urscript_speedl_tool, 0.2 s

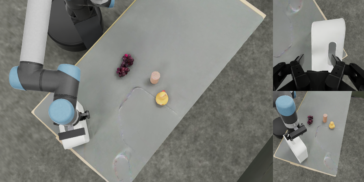R -251 1155 83, -7 100 -1, -97 -7 -23, 68. Camera 1461, 0 99 17, 100 0 0

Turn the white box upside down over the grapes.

speedl(in_tool([0.010, -0.002, 0.046, 0.00, 0.00, 0.00]), a=5)
rq_move(51)
